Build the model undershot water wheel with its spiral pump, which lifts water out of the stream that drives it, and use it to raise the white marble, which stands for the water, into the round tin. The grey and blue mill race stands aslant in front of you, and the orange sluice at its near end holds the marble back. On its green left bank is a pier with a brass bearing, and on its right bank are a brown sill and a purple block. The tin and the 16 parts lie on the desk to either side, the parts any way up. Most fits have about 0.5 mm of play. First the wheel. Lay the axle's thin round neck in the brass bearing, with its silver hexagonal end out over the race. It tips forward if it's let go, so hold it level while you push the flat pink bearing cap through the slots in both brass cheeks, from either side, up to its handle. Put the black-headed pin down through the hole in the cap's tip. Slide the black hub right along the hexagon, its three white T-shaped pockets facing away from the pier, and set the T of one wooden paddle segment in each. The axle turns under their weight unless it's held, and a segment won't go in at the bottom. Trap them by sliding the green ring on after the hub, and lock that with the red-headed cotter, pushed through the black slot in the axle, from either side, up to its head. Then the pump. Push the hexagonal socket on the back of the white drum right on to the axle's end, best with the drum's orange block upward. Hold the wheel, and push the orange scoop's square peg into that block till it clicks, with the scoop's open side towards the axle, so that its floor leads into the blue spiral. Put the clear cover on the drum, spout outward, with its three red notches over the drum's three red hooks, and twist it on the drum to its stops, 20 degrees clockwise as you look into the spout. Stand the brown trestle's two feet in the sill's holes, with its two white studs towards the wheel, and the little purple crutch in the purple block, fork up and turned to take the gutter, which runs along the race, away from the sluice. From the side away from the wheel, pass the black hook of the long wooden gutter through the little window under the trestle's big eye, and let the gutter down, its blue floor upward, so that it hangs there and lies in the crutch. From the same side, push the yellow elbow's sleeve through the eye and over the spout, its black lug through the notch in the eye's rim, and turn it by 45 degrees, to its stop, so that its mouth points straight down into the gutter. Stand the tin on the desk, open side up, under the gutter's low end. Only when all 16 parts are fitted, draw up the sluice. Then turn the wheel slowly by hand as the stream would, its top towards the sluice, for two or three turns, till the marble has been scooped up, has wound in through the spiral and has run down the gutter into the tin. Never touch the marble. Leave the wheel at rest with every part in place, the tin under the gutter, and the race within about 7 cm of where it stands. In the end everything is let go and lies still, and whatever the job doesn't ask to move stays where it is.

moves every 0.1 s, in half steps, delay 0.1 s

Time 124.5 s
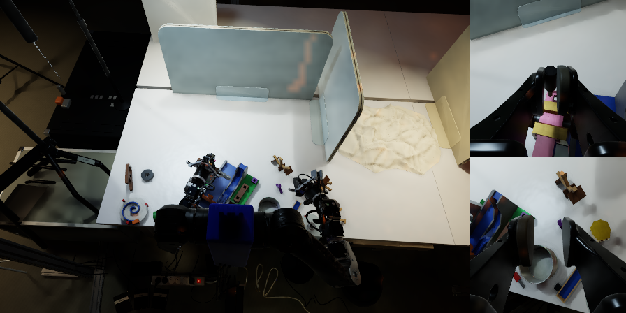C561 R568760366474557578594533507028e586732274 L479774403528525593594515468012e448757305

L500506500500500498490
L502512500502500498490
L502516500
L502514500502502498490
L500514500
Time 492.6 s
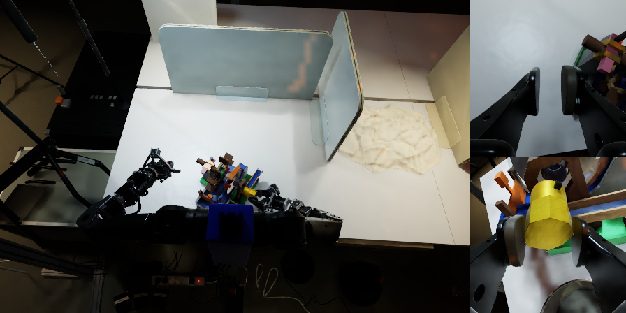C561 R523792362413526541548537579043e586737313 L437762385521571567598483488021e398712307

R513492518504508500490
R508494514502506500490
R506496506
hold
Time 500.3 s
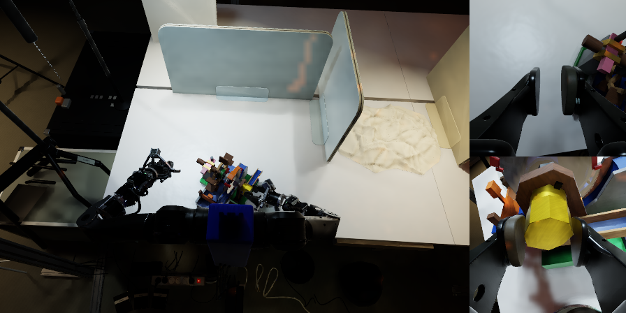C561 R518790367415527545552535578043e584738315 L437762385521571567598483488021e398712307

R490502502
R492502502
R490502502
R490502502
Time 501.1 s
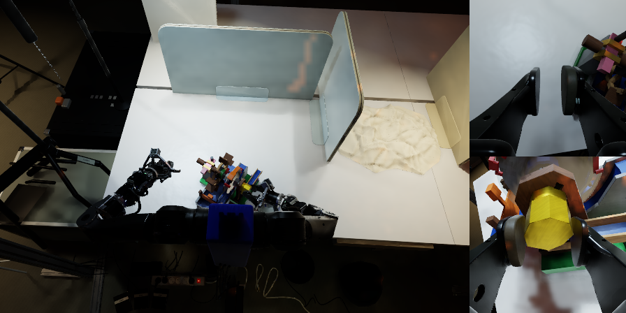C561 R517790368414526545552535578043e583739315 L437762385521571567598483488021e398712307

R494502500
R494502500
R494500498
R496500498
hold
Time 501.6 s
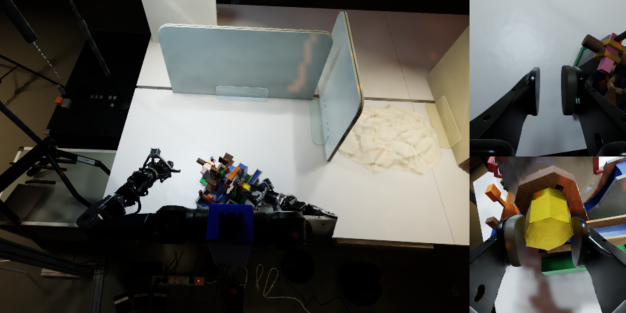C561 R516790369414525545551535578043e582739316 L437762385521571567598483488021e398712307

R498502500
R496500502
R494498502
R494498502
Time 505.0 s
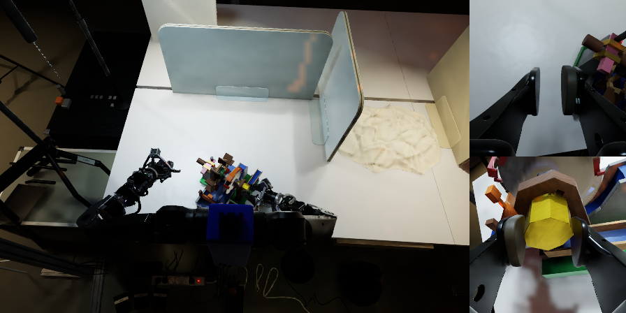C561 R516790369414525545552534579043e582739316 L437762385521571567598483488021e398712307

R506498504
R502496506
R502496508
R500496508
R498496508500502500490
R498496508
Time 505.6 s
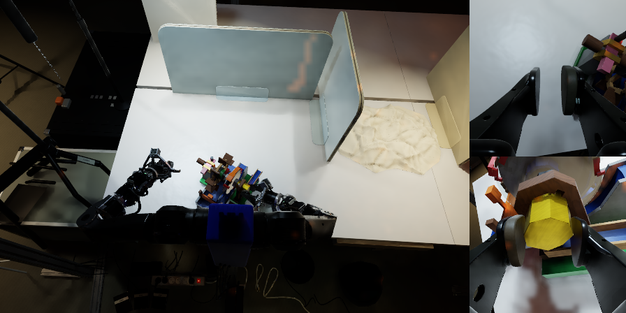C561 R515790369415525546552534579043e582740316 L437762385521571567598483488021e398712307

R498498506
R500498506
R498498504498498498490
R496498504498496496490
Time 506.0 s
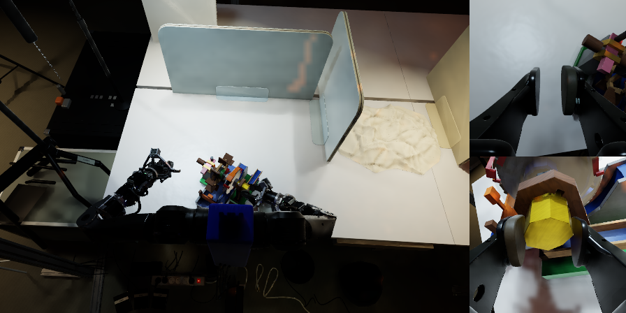C561 R515790369415525546552535578043e582740316 L437762385521571567598483488021e398712307

R494498504500496494490
R494496504
R496498506504498496490
R496498506508496492490
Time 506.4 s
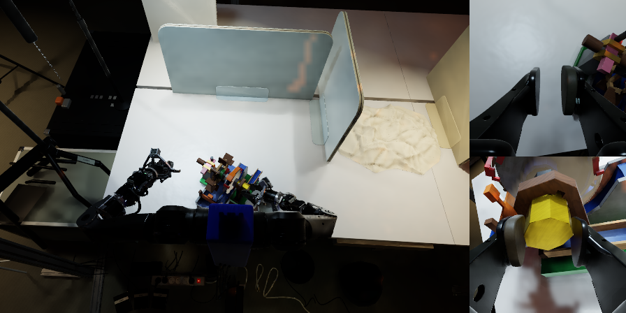C561 R515790369415528544551534579043e582739316 L437762385521571567598483488021e398712307

R496498504512496490490
R496500502516498490490
R496500500512500494490
R496500500506500498490
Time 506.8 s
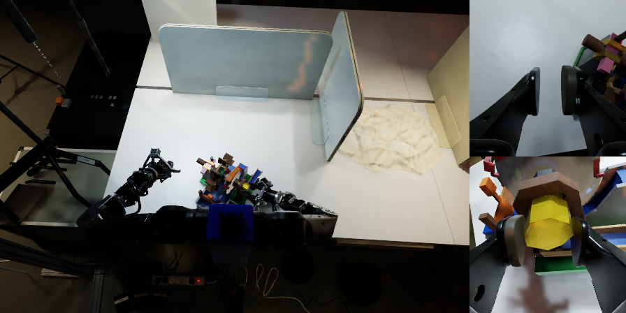C561 R516791370415529544551525582043e582739317 L437762385521571567598483488021e398712307

R496500500
R496500500
R496500500
R496500500
R496498500
R496500500
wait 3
R496498500
hold
hold
R496498502512502496490
R496498504524504491490
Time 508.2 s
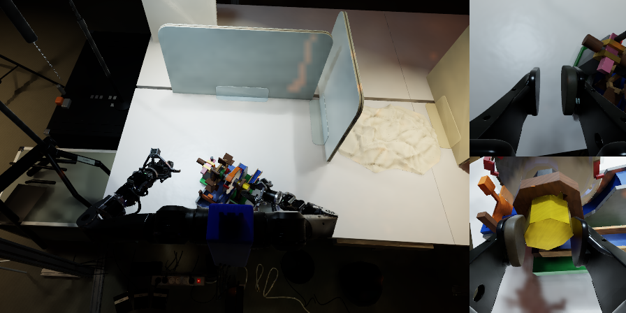C561 R516791370416529545552522583043e582739316 L437762385521571567598483488021e398712307

R496498502528504489490
R496498500530504487490
R498498500529502483490
R498498500529500483490
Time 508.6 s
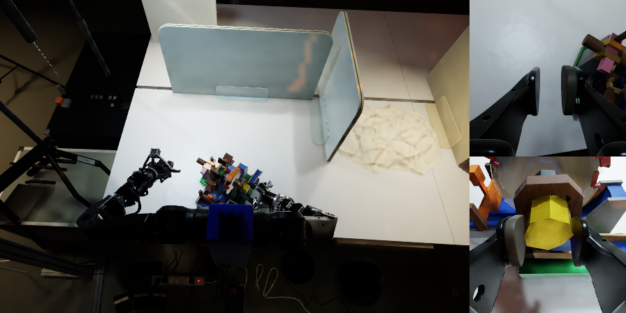C561 R515791370419527552554500584043e582740314 L437762385521571567598483488021e398712307

R498498500529500483490e495510480
R498498500527500483490e493510480
R496496500524502487490
R496498496520500487490
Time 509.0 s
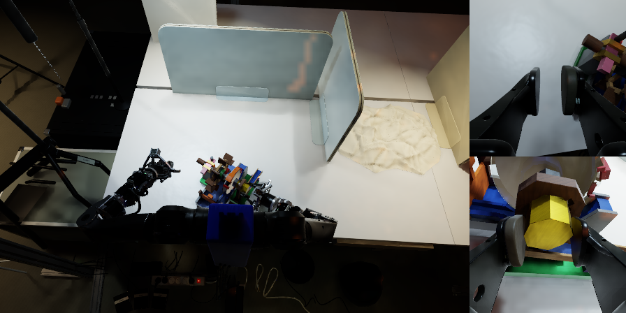C561 R516791370423526558553476582043e582741312 L437762385521571567598483488021e398712307

R496496500520500489490
R496496500518500489490
R496498498518498489490
R496498498518498489490
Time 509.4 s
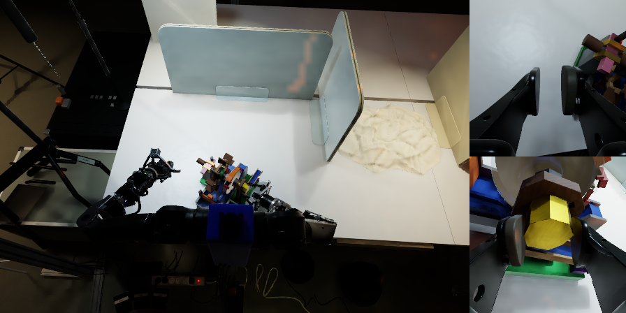C561 R516791370426525562550458576043e581741311 L437762385521571567598483488021e398712307

R496498496510498496490
R496500496
R496500498
R496498498
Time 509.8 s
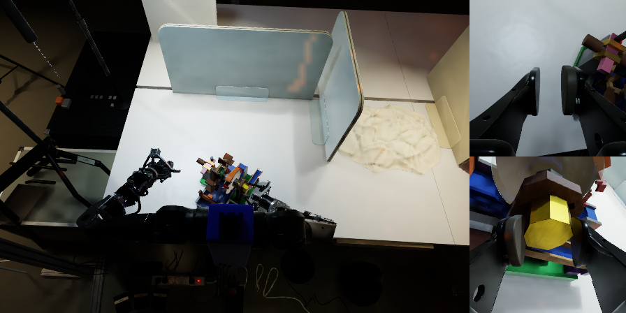C561 R516791370426524563549454574043e581742311 L437762385521571567598483488021e398712307

R496500498
R496500498
R496500498
R496500496
R496500496
R496500498
R496498498
R496500498
R496500498
R498498500500500500514
R498498500500500500514
R516492486500500500511
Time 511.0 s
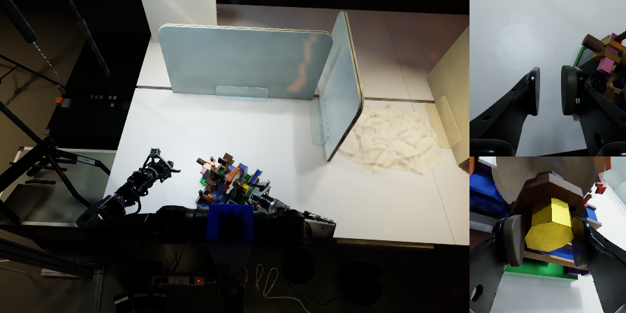C561 R515791370426524563549454574050e582741310 L437762385521571567598483488021e398712307

R543490471
R563500470486504488462
R573514474471508479462
R574520484459510469475
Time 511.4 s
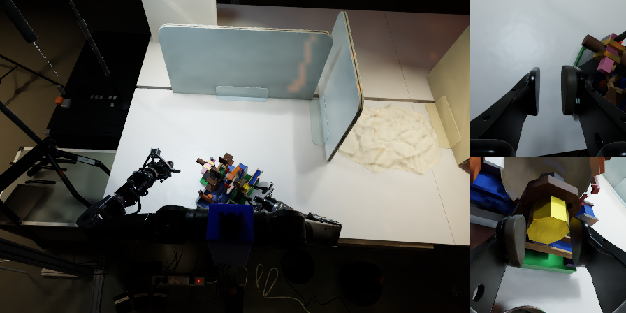C561 R519788367428530562549458577041e586737308 L437762385521571567598483488021e398712307

R584530485453510461477
R586530489451512460487
R570514500455512465500
R568512502455510465500
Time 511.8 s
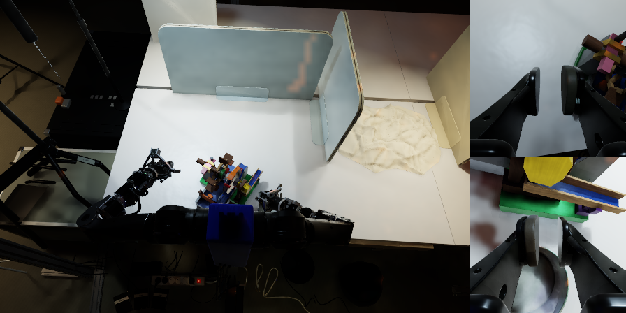C561 R533797362445568549547477585017e592730309 L437762385521571567598483488021e398712307

R572512506457510463500
R570510510459512463500
R568510510459512465500
R556508510465510471500
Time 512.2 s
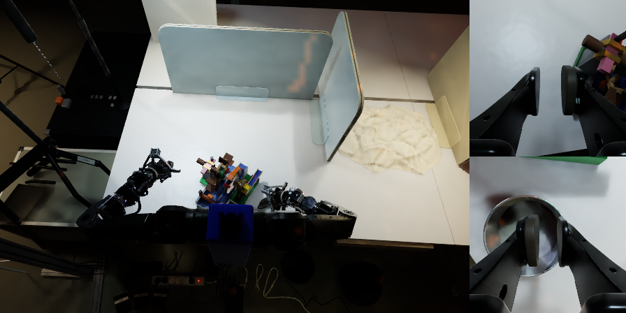C561 R545801360467591525549494587017e593728314 L437762385521571567598483488021e398712307

R548506513473508477500
R528502509486504488500
R516498510498502494500
R510498504
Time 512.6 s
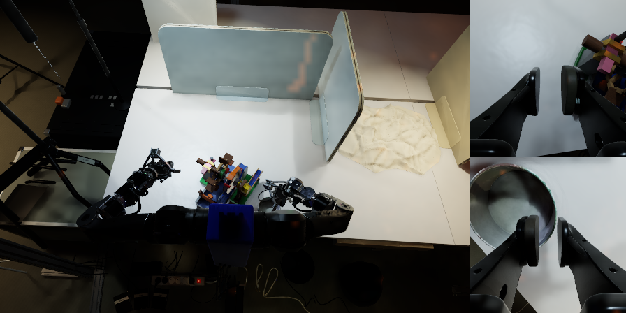C561 R549802362476596514551500586017e591728319 L437762385521571567598483488021e398712307

R510500500
R510498502
R510498502
R510498502
R508500500
R506500500
hold
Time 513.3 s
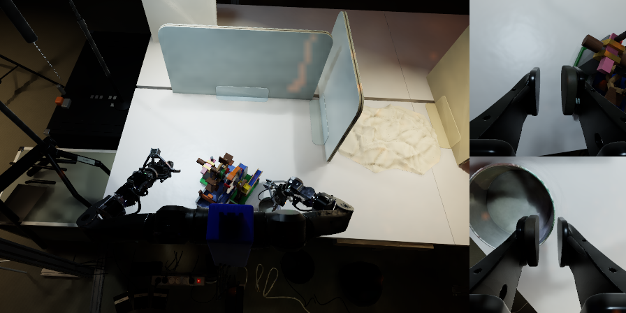C561 R550802362477596514551499586017e591727319 L437762385521571567598483488021e398712307

hold
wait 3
R500518504500502500500
R500536506500504498500
R496542504
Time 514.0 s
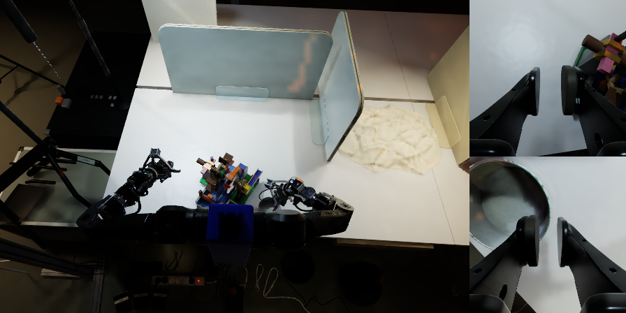C561 R552804363479596516553498585017e591728319 L437762385521571567598483488021e398712307

R486536500
R486530498
R486526498
R490518498498500502482e486520494
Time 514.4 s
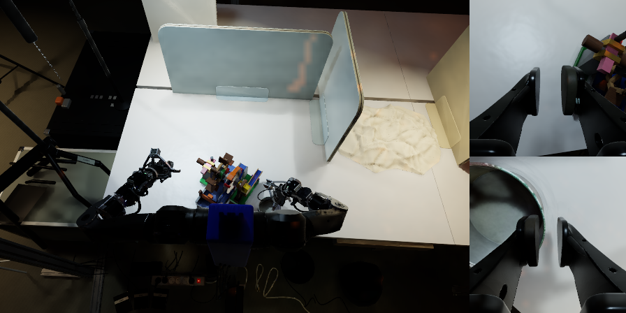C561 R551809365479596516553497585017e588731320 L437762385521571567598483488021e398712307

R490510494498500502482e490516492
R494506494498502502494
R494504494498500500495
R494504494498500500495
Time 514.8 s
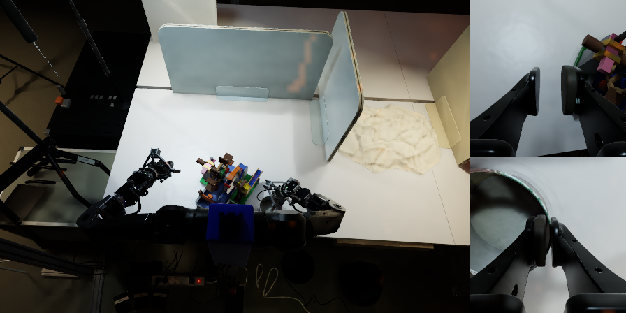C561 R550810365479596516553498585005e587733320 L437762385521571567598483488021e398712307

R494504494498500500495
R494504494
R494504494
R494502496
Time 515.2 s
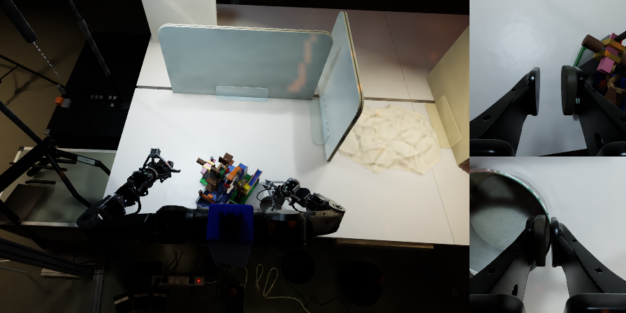C561 R550810365479597516554498584005e587732320 L437762385521571567598483488021e398712307

R494502496
R496502496
R496504496
R496502496
R496502496
R496502496
R496502496
R496502496
R496478496
R496452496
R500414506502502502495
R513388520504506500495
R513368530508510500495
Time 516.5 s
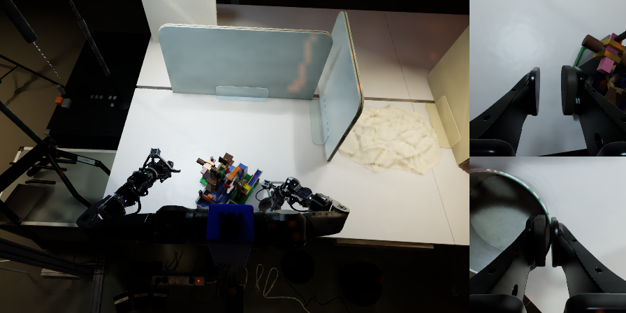C561 R549799361478597511554503584005e590728319 L437762385521571567598483488021e398712307

R511360534510510498495
R511358534508512498495
R509358538508514500495
R512366556510530498495
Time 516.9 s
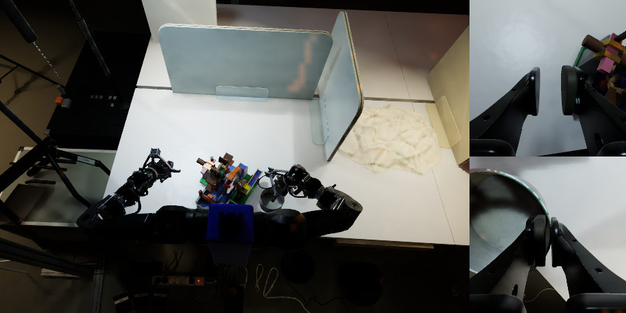C561 R549775364480597512561503579005e595720321 L437762385521571567598483488021e398712307

R514372572512544498495
R511402584510554500495
R505428588510558502495e484470557
R505458586508562502495e480472559
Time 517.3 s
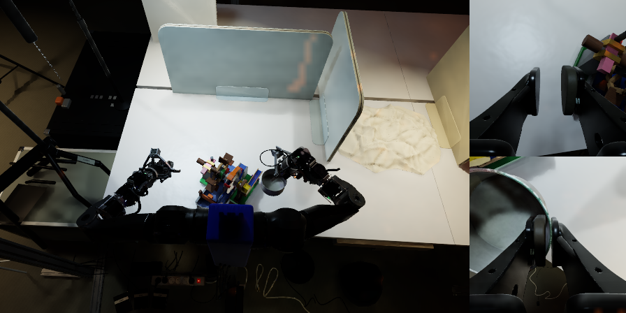C561 R551760375487597519582500557005e595716326 L437762385521571567598483488021e398712307

R511470584506562498495
R509484584506562498495
R506494580504562500495
R504520576502560502495
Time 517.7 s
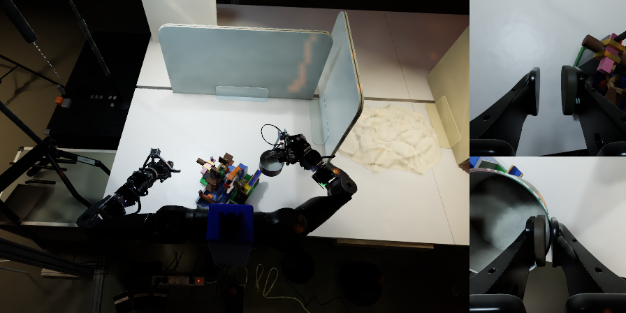C561 R553757390497597524599499516005e589714337 L437762385521571567598483488021e398712307

R504540576502560500495e452506550
R504574564502552500495e449524538
R504596552502540498495
R503612532500526500495
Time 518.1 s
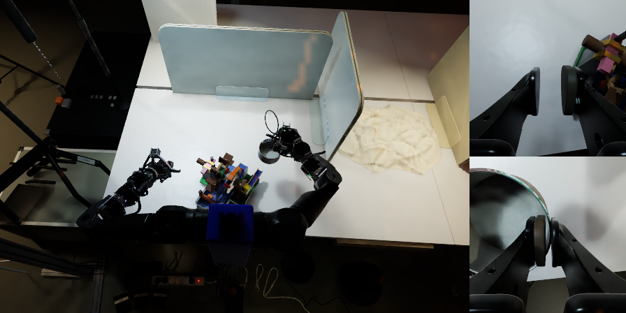C561 R555769405508596526597499475005e578719345 L437762385521571567598483488021e398712307

R498626512496518502495
R498628506498514502495
R498626506498512502495
R496606504498510502495
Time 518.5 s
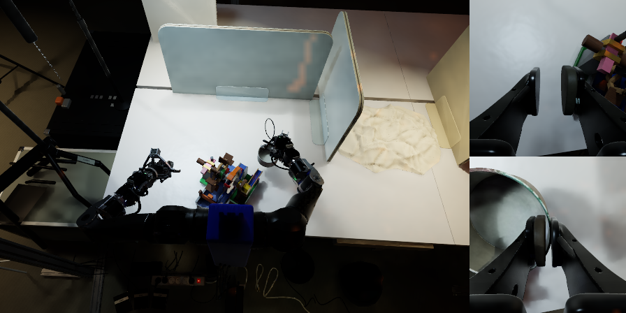C561 R556794408511596525594499466005e566729347 L437762385521571567598483488021e398712307

R496584504498508502495
R496540504
R496508504
R498490512
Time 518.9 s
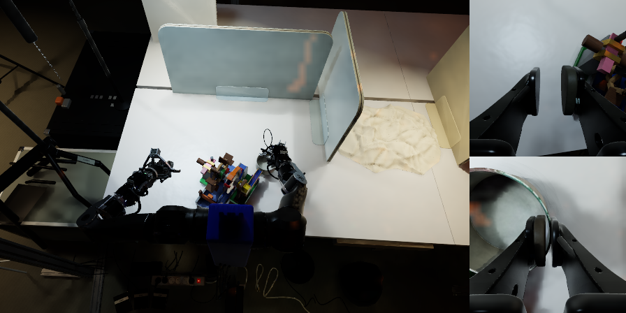C561 R555806407511597522593498463005e557733348 L437762385521571567598483488021e398712307

R502490512
R502488512
R504488512
R504490510
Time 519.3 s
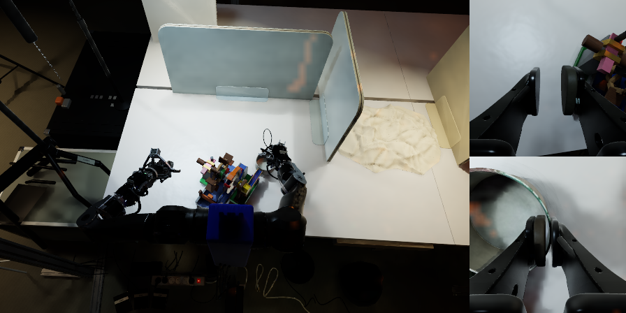C561 R555806407511597522593499463005e556733348 L437762385521571567598483488021e398712307

R502492508
R504496504
R502498502
hold
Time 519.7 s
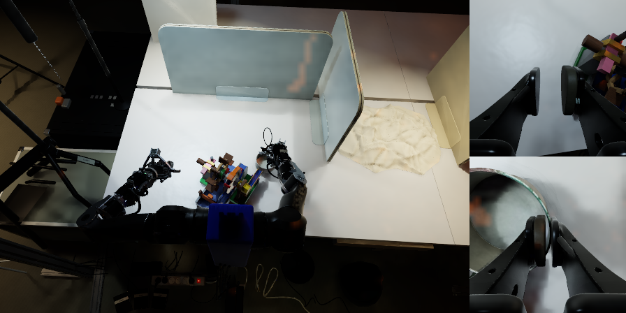C561 R555805408510597523593499463005e556733349 L437762385521571567598483488021e398712307

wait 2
R500518496
R496536492500502498495
R489534474
R475518467
R473510465
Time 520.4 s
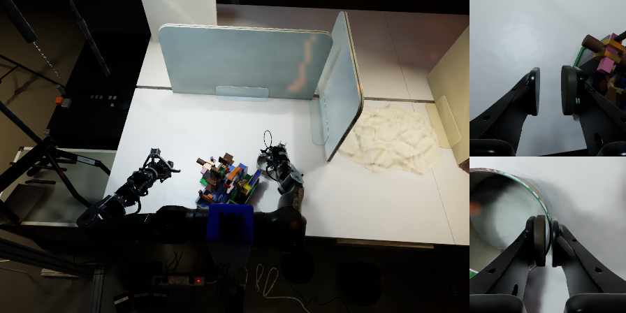C561 R553808407512596526592499462005e555734347 L437762385521571567598483488021e398712307

R485512456
R489514460
R489514470
R495512482
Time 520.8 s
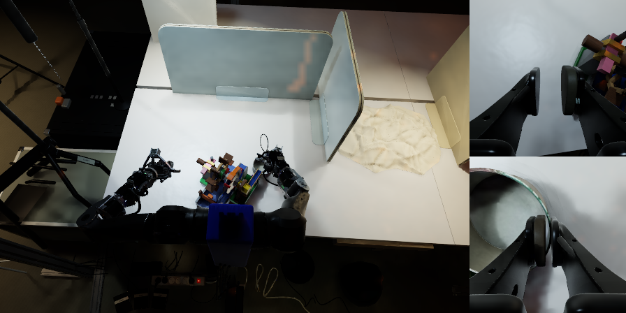C561 R551809402511596525592499462005e559737343 L437762385521571567598483488021e398712307

R498510488
R500506492
R500506492
R500506492
R500506492
R500506494
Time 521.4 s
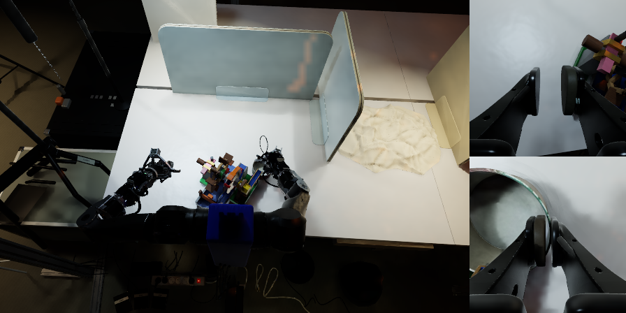C561 R550810401511596524592499462005e560738342 L437762385521571567598483488021e398712307

R500504498
R500502498
hold
R498500500500500502516
R498500500500500502516
R496480496500500500512 L518514487510506498515
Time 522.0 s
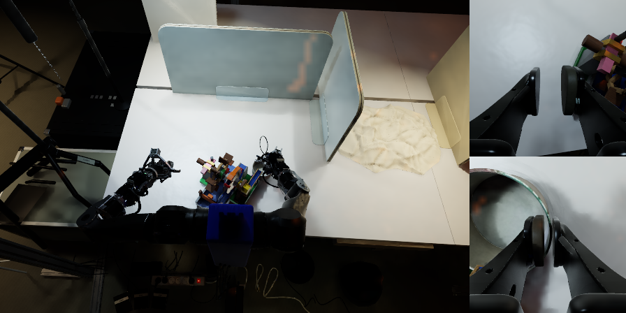C561 R550810401511596524592499462019e561738342 L437762385521571567598483488021e398713306

R494460490 L533528473522510497515
R501436480508496502500 L558556446530514495509e517548453
R513424468514492504500 L576576430532518491500e530570443
R532420447526486507500 L585586417532518485500
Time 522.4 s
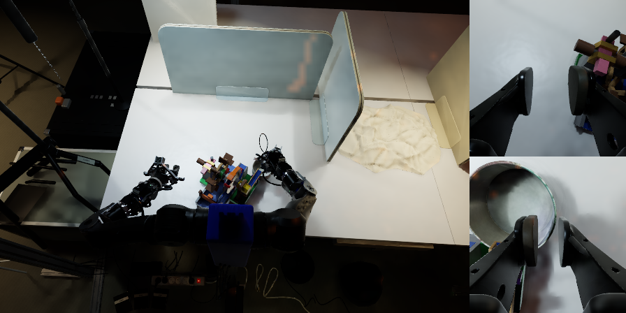C561 R549799398509595529593502464020e570737335 L446767381529551581596487474036e401719301

R542420435534482511500 L580588420534518487500
R552424422536480511500 L580588422536518489500
R554426418536480509500 L578584426536516489500
R552424418536482509500e572456360 L580580428536516489500
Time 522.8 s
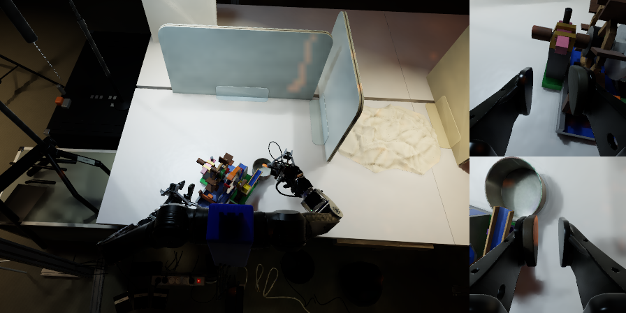C561 R555784388497586551596518477020e585735317 L458779369541527587591492460036e410732293

R549426416536480509500e562440362 L580576431538516489500
R545428417534480509500 L566566446530512491500
R547432412532480509500 L555552462524510493500
R540442423526482505500 L530524485514504496500
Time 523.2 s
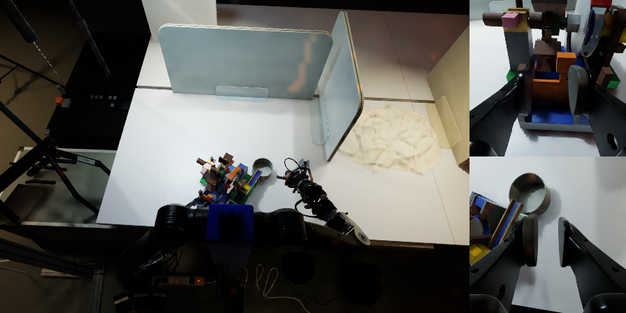C561 R564766375482566573595530497020e597722293 L473793356552501585585500448036e424746290

R532450431524484505500e515420411 L512512500
R516470447512486504500e502456436 L504498504
R509488464504494504500 L502498504
R505504478
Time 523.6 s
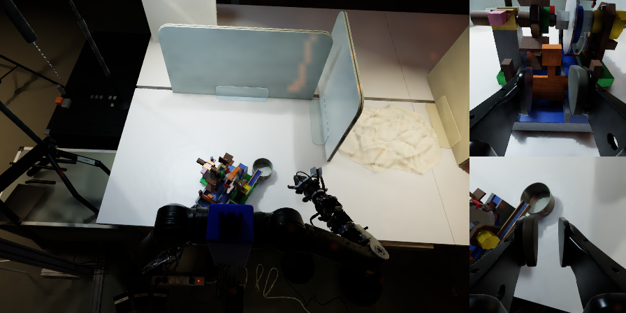C561 R568759368475557578595532507020e601712283 L474795355552500585585499448036e428749290

R498506492
hold
hold
hold
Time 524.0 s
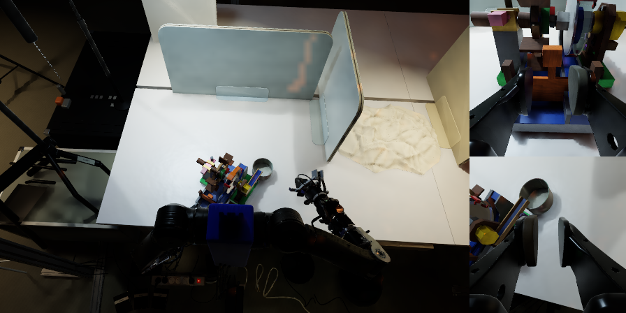C561 R569760366475558578594532506020e600711281 L474794356552499585585500448036e428749291

L510498514
L521498527500502500500
L525498535
L521498535
L519500529
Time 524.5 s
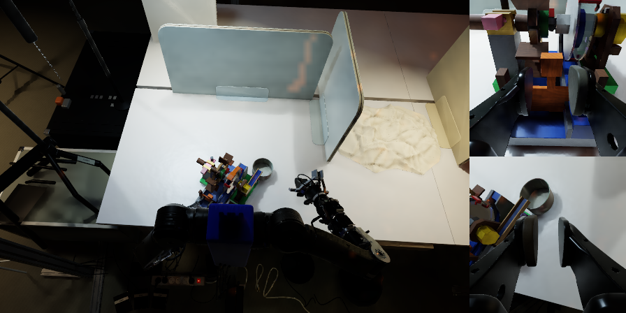C561 R569760366475558578594533506020e600711281 L477794360553499585585500447036e430750293

L517500525
L510502514498500500473
L504502506498500500473
L502502500498500500484
